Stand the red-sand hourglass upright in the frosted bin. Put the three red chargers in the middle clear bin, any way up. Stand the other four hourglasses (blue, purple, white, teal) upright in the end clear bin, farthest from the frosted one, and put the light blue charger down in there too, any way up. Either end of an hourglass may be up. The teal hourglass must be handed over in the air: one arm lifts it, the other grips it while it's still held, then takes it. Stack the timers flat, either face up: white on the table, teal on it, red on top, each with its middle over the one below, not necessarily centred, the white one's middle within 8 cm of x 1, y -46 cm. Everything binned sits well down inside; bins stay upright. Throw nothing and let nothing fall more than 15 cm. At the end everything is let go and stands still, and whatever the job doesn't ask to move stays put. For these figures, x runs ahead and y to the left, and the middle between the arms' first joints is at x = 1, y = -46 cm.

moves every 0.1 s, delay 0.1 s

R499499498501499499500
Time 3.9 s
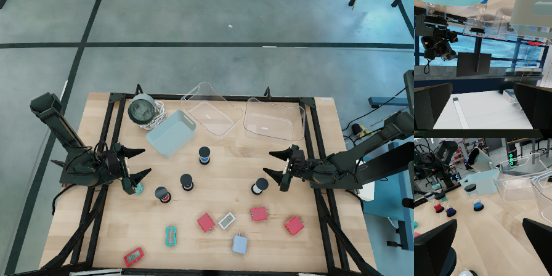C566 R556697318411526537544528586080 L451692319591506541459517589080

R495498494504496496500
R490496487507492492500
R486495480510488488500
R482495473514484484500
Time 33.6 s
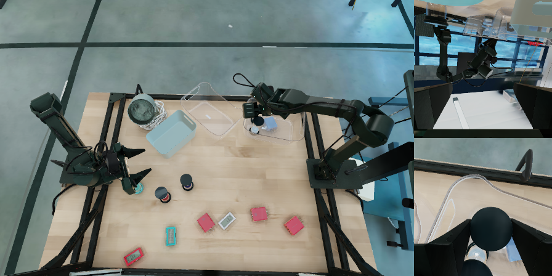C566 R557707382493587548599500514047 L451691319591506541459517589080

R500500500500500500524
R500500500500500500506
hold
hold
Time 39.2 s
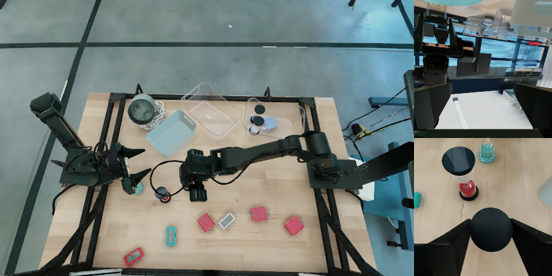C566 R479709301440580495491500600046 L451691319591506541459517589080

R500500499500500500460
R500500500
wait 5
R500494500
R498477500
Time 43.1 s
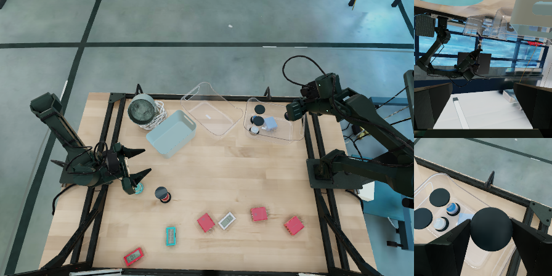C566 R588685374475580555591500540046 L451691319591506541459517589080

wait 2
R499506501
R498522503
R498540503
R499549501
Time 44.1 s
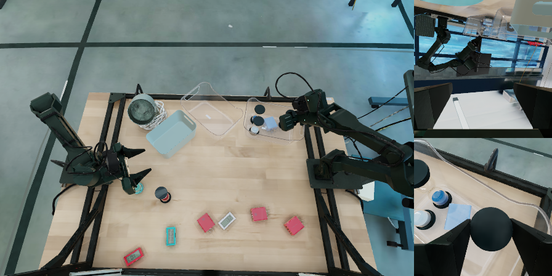C566 R588706374475580555591500540046 L451691319591506541459517589080

hold
hold
hold
R500500500500500500516
R500500500500500500516
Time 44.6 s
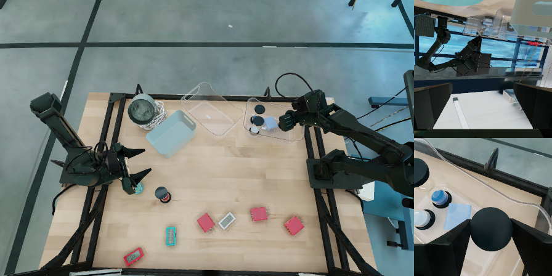C566 R588706374475579556591500540046 L451691319591506541459517589080

R500500500500500500514
hold
hold
hold
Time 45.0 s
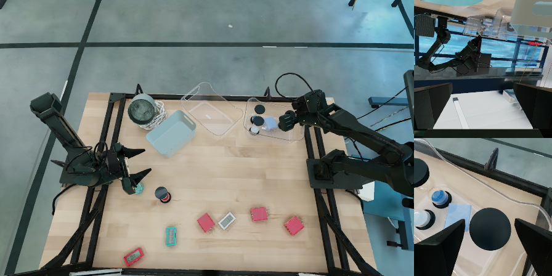C566 R588706374475579556591500540060 L451691319591506541459517589080

hold
R500494500
R500488500
R500485500
R500485500
R500487499
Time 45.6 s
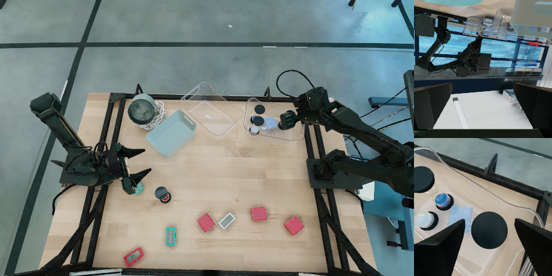C566 R588702374475579556591500540060 L451691319591506541459517589080

R500493500
R501498500
hold
hold
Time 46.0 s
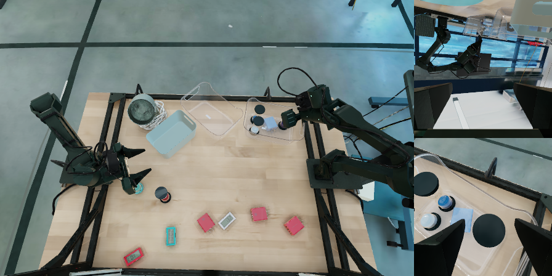C566 R588699374475579556591500541060 L451691319591506541459517589080

L501500498501501501500
L505499494502503503500
L509499488504507506500
L513500482505510510500
L516503478506513514500
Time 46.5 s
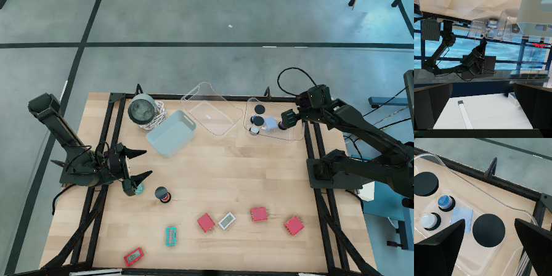C566 R588699374475579556591500541060 L453691316593510536463513592080

L516507476507514517500
L515511474506515519500
L512514474504515522500
L509517476502515524500
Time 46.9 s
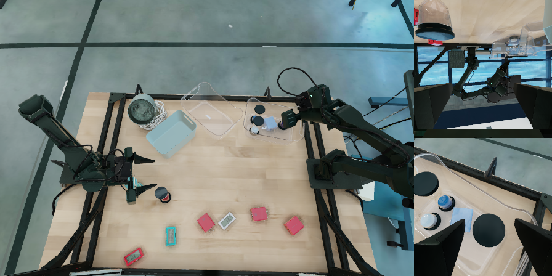C566 R588699374475579555591500541060 L459695306593531519481498598080

L505520477501514526500
L501518480499512525500
L497517482497510524500
L495514485496508521500
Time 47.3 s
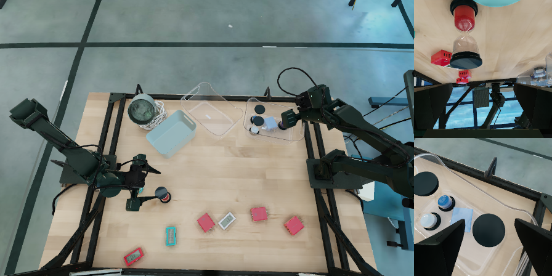C566 R588699374475579555591500541060 L459703298578563503501494600080

L494511489496506518500
L495507492497504514500
L496504495498502508500
L498502498499501503500
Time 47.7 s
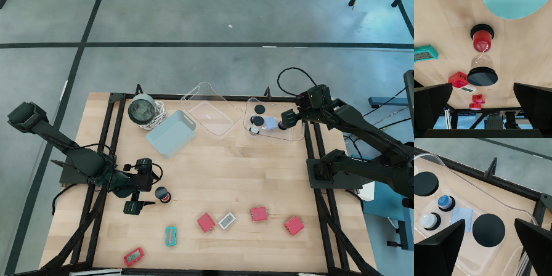C566 R588699374475579555591500541060 L456707293562579494509501600080

hold
hold
hold
hold
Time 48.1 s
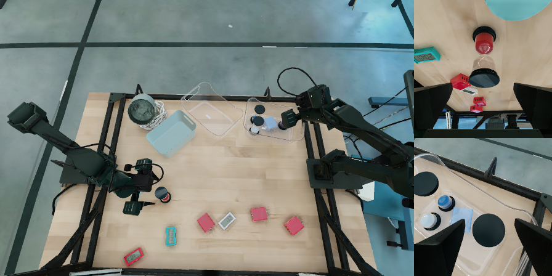C566 R588699374475579555591500541060 L456708293560579493509502600080

L506507499
L516518497
L517522498
L509512499
L502503500
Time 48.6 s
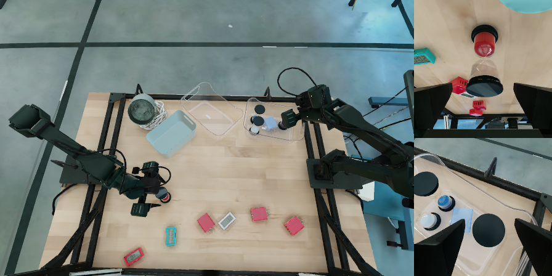C566 R588699374475579556591500540060 L461714292560580493509502600080

hold
hold
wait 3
L500499500500500500460
L500500500500500500460
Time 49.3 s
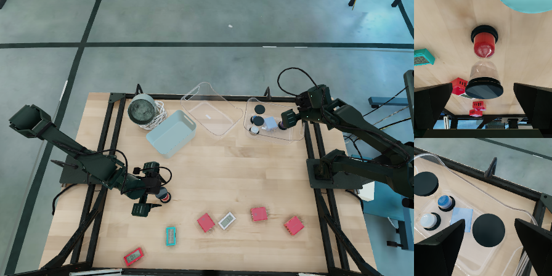C566 R588699374475579556591500540060 L461714292560580493509502600074

L500500500500500500460
L500500500500500500460
L500500500500500500460
L500500500500500500460
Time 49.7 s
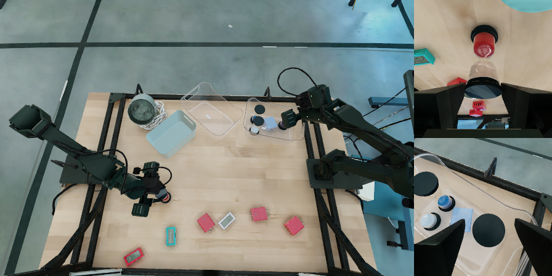C566 R588699374475579556591500540060 L461714292560580493509502600046

L500500500500500500460
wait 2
L500494500
L500488500
L500484500
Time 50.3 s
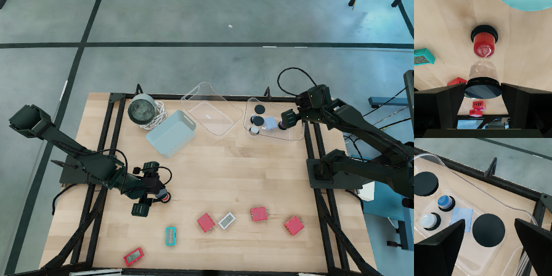C566 R588699374475579556591500540060 L461713292560580494509501600046

L500484500
L500484500
L500485500
L500484500
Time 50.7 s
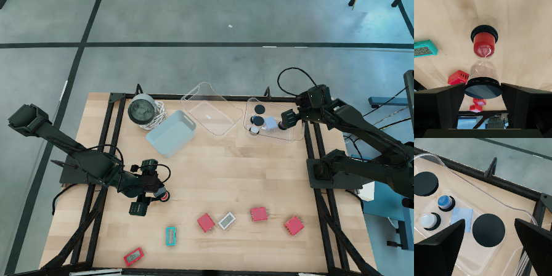C566 R588699374475579556591500540060 L461707292560580494509501600046

L500487500
L500493500
hold
hold
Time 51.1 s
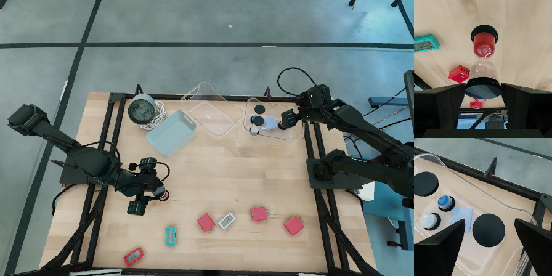C566 R588699374475579556591500540060 L461703292560580494509501600046

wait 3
L503498505500497500490
L509494518500489501490
L517487536500478501490
L521481553499468502490
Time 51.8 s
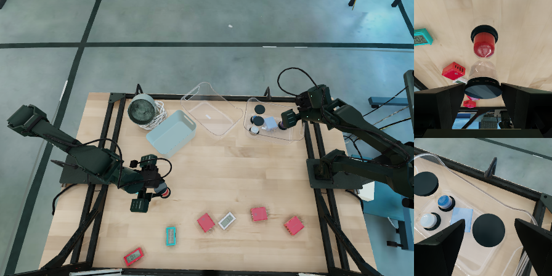C566 R588699374475579556591500540060 L463701297560580499499501600046

L521476567499462501490
L516474577499457501490
L507473583500455500490
L498473583500456500490
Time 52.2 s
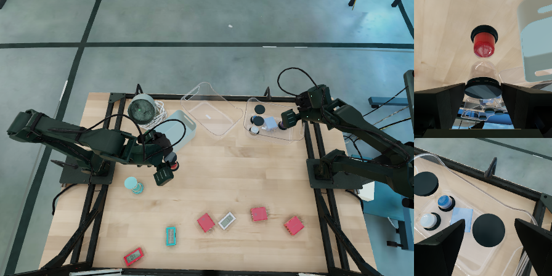C566 R588699374475579556591500540060 L469691324550581530447501585046

L490475576501460500490
L485478565501465499490
L485483549501473499490
L490490530501484499490
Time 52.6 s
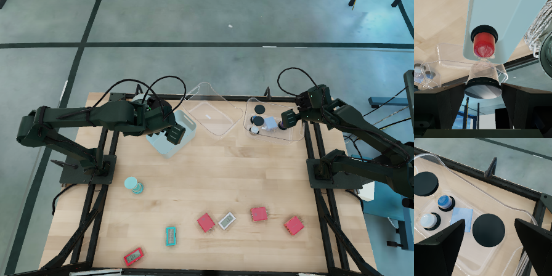C566 R588699374475579556591500540060 L465682352528580553411501546046

L496496511501494500490
hold
hold
hold
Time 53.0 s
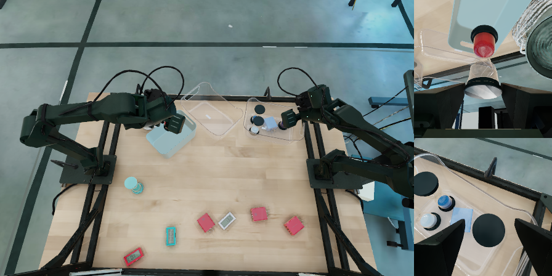C566 R588699374475579555591500540060 L463680357523579556407501537046

hold
L501505500
L504516501
L507532501
L507544501
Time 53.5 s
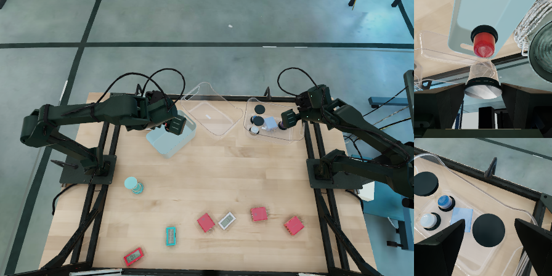C566 R588699374475579555591500540060 L464684357523579556407501537046

L504551501
L500551500
L496547499
L494538499
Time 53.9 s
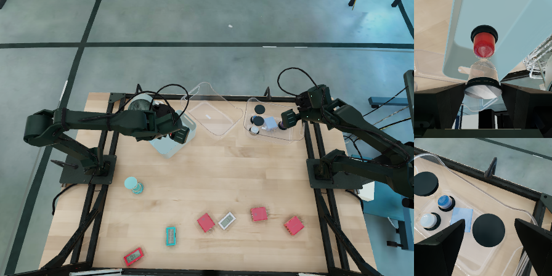C566 R588699374475579555591500540060 L465704357523579556407500537046

L495524499
L498509500
L500502500
hold
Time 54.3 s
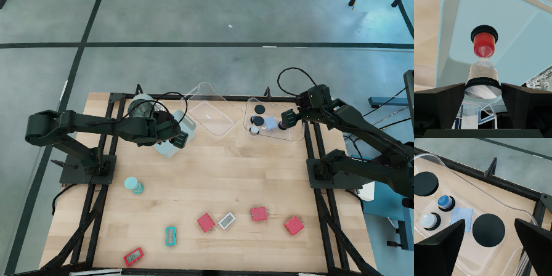C566 R588699374475579555591500540060 L463712357523579556407501537046

hold
hold
L500500500500500500523
L500500500500500500523
L500500500500500500521
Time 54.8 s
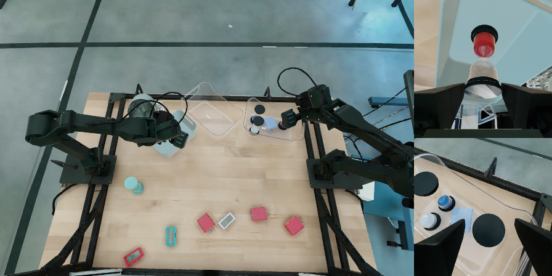C566 R588699374475579555591500540060 L463712357523579556407501537055

L500500500500500500505
hold
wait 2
L500494500
L500488500
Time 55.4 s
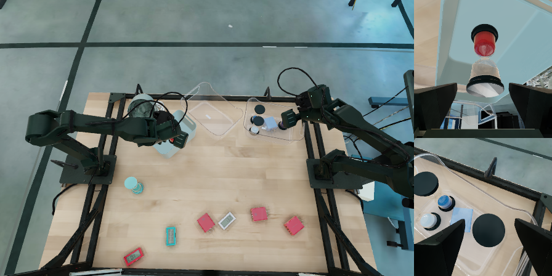C566 R588699374475579555591500540060 L463712357523579556407501537068

L500485500
L499485500
L499485500
L499485500
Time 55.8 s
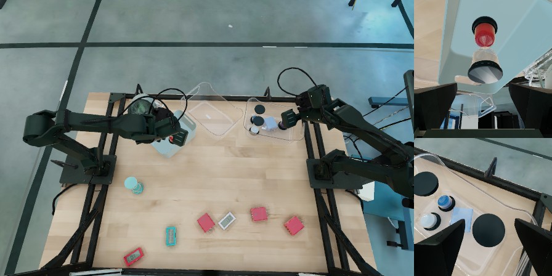C566 R588699374475579556591500540060 L463706357523579556407500537068

L500485499
L500488500
L500494500
hold
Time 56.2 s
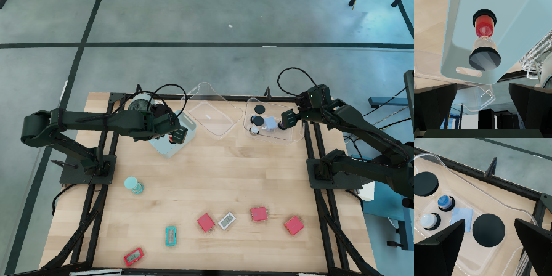C566 R588699374475579556591500540060 L463701357523579556407501537068

hold
hold
L499501497
L499503490499500500500
L499507480498501501500
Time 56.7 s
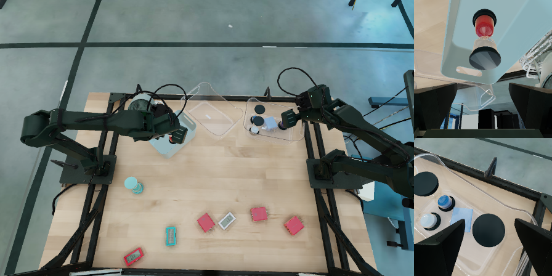C566 R588699374475579556591500540060 L463701356523579556407500537068

L498509470498502502500
L496511462498503502500
L492512457499504502500
L488513454499504503500
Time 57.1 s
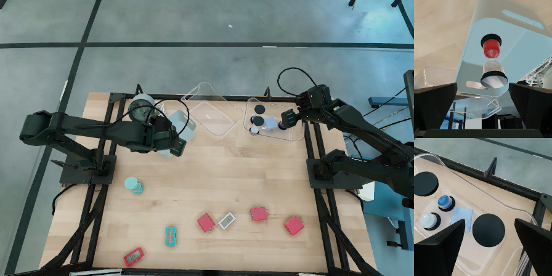C566 R588699374475579556591500540060 L462704344523581554408499540068

L483513452501504503500
L479511453502505502500
L475511455503506501500
L473508459504506500500
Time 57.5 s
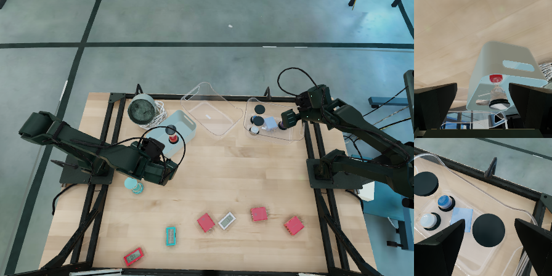C566 R588699374475579556591500540060 L455709325524581554411495546068

L471505464506507498500
L470503469507508497500
L471502475507509496500
L473500479506509494500
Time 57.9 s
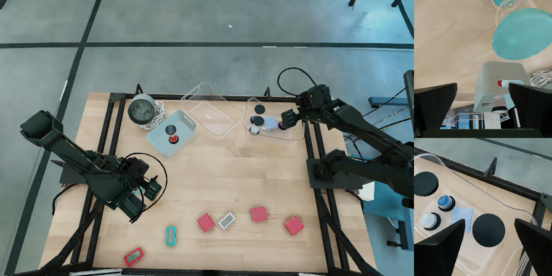C566 R588699374475579556591500540060 L444710311533575557417494555068

L476498483505509493500
L479496486504509492500
L482496489504508493500
L485496492503508493500
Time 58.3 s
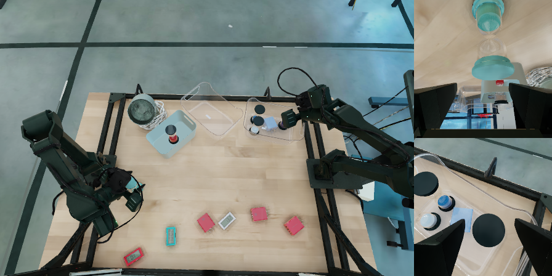C566 R588699374475579556591500540060 L435709305547567557424498565068

L488496494502507494500
L492497496501505495500
L496498498501503497500
hold
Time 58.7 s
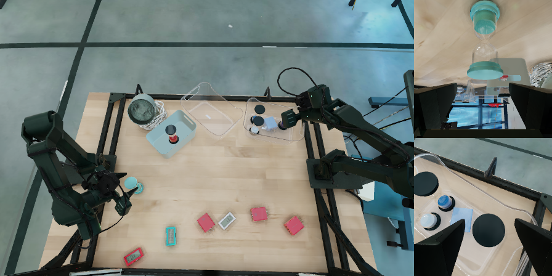C566 R588699374475579556591500540060 L431708303557561555430502571068

hold
hold
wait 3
L500503499500498500500
L500510497501494500500
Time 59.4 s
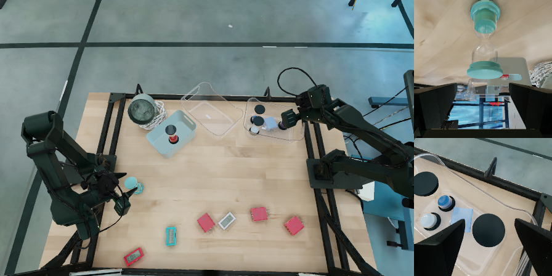C566 R588699374475579556591500540060 L431708303558561555430502571068

L501519495502490499500
L501528495502486498500
L500534498503485497500
L499537501504484497500
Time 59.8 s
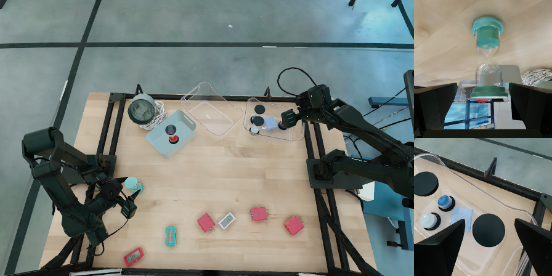C566 R588699374475579556591500540060 L431716302550557565420501560068

L498535504504485496500
L498529505503488496500
L498518503502493498500
L499507501501497500500
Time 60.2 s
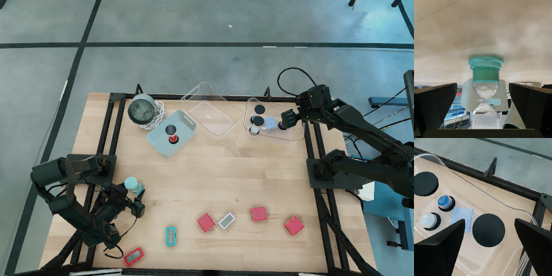C566 R588699374475579556591500540060 L430729303540551576411503545068

hold
hold
hold
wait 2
L500501500500500499460
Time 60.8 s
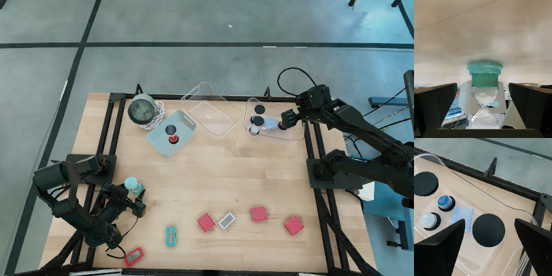C566 R588699374475579556591500540060 L430730304539551577410503543068

L500500500500500500460
L500500500500500500460
L501500500500500500463
L501500500500500500466
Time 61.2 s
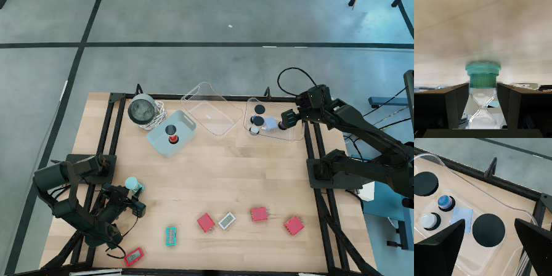C566 R588699374475579556591500540060 L430730304538551577410503543035

L500500500500500500466
L500500500500500500466
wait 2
L500494501
L500488501
L500485501
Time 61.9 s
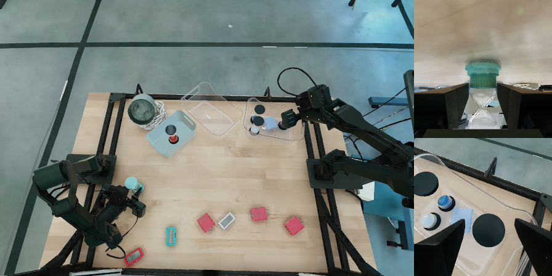C566 R588699374475579556591500540060 L430728304538551577410503543035

L500485500
L500485500
L500491500
L500497499
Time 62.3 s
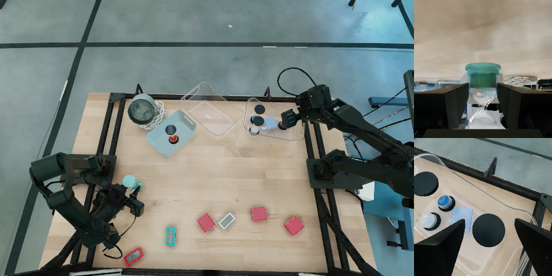C566 R588699374475579556591500540060 L430723304538551577410503543035

hold
hold
hold
L503501498
L511502491499500501490
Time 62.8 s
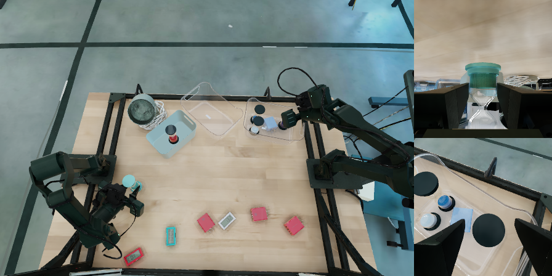C566 R588699374475579556591500540060 L430722303538551577410503543035

L523502482497501502490
L536502475496501503490
L549501472496501502490
L561498474497502501490
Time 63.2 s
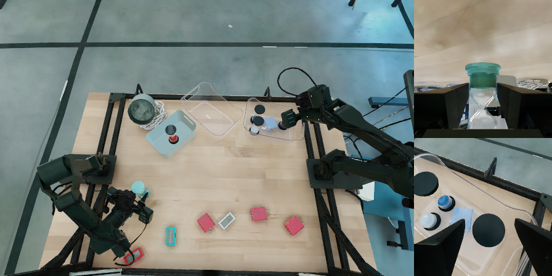C566 R588699374475579556591500540060 L441723296537555574410502544035

L571495479498502500490
L578491488
L580488499501501499490
L578485510502500497490
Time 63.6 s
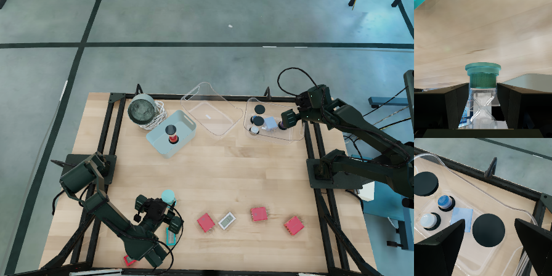C566 R588699374475579556591500540060 L470722289538558572411502545035

L573483519503499497490
L563483525504498497490
L551484525504498498490
L537488522504498499490
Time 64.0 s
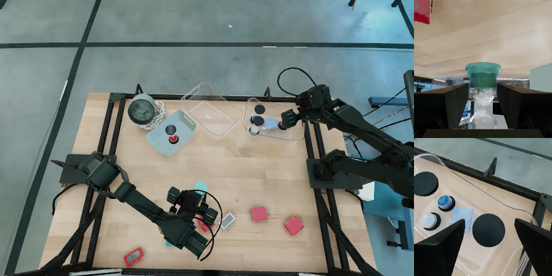C566 R588699374475579556591500540060 L498716297539553575410503544035

L522492514503499499490
L509497505
hold
hold
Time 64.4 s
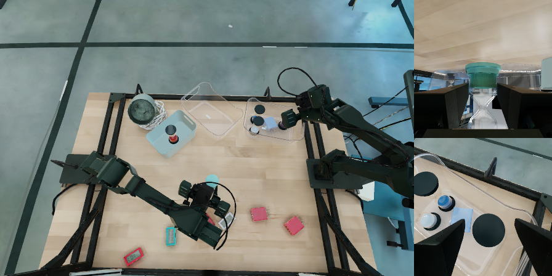C566 R588699374475579556591500540060 L505714302538551577410502543035

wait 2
R496499500500498500500
R486496498499492499500
R471490495498483497500
R456486492498474497500
R444484486498467496500
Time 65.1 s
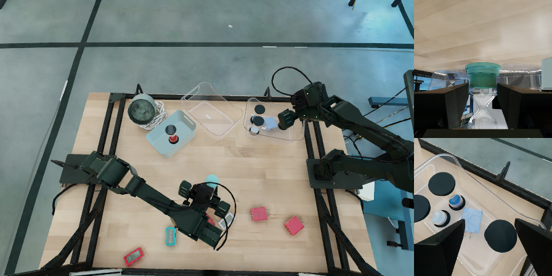C566 R580696373469581550584499554060 L505714302538551577410502543035

R434482478498461496500
R427482469498456496500
R423484459498453497500
R422485448499451498500
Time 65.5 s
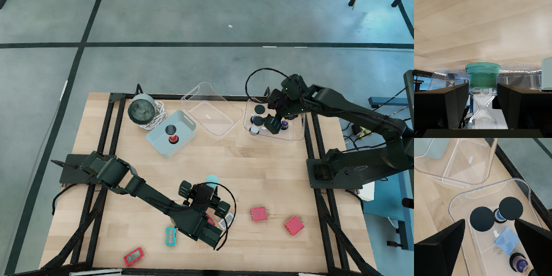C566 R554690362452584524542498591060 L505714302538551577410502543035

R425487439499450500500
R431490431499451501500
R439494424499453502500
R448496421498456503500
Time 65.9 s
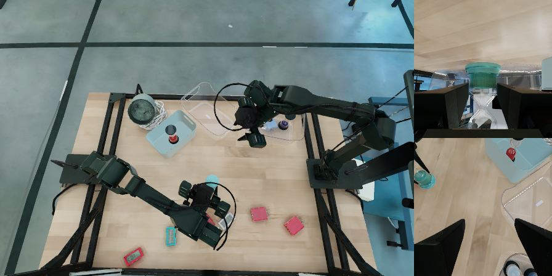C566 R525685336448584487475499597060 L505714302539551577410502543035

R459499424498460504500
R470500431497466504500
R479502441498472503500
R487502455498479503500
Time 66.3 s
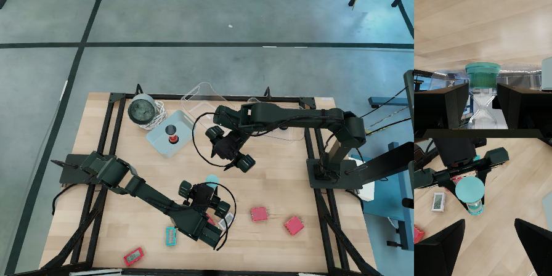C566 R511685307459581458429500570060 L505714302539551577410502543035

R493501473499488502500
R497501489499495501500
R499500498
hold
